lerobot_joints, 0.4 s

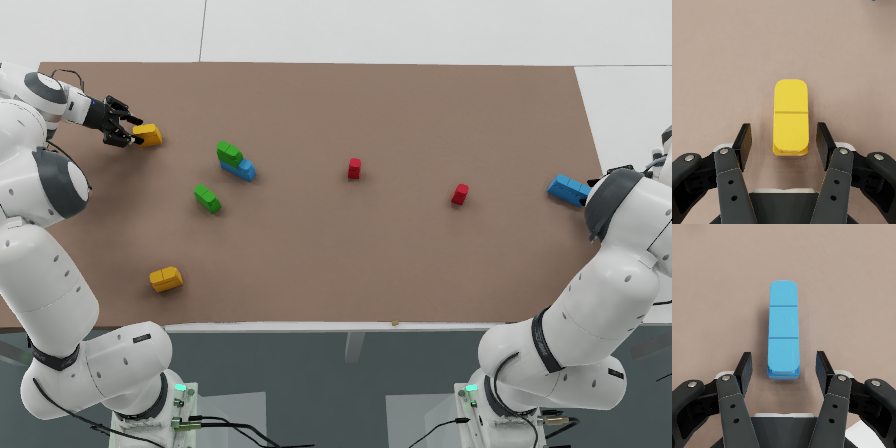R joints -18 16 -29 -122 52 111 -136, 466 -664 50, 33 57 -76, 86 -51 -1, 61. L joints 19 32 -3 -94 -43 112 121, 656 500 41, 12 -64 -76, -98 -19 1, 61. Camera -180 0 1181, 44 -2 -90, -1 -100 2
{"right_j1.pos": -18.0, "right_j2.pos": 16.1, "right_j3.pos": -29.1, "right_j4.pos": -121.8, "right_j5.pos": 52.2, "right_j6.pos": 111.0, "right_j7.pos": -136.4, "right_grip.pos": 69, "left_j1.pos": 19.4, "left_j2.pos": 32.3, "left_j3.pos": -3.3, "left_j4.pos": -94.3, "left_j5.pos": -42.5, "left_j6.pos": 112.0, "left_j7.pos": 121.0, "left_grip.pos": 69}

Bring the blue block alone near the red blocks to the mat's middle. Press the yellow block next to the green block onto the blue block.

{"right_j1.pos": -17.0, "right_j2.pos": 16.6, "right_j3.pos": -28.2, "right_j4.pos": -123.7, "right_j5.pos": 53.9, "right_j6.pos": 114.5, "right_j7.pos": -137.3, "right_grip.pos": 70, "left_j1.pos": 18.5, "left_j2.pos": 32.1, "left_j3.pos": -3.8, "left_j4.pos": -96.5, "left_j5.pos": -43.0, "left_j6.pos": 114.5, "left_j7.pos": 121.6, "left_grip.pos": 69}
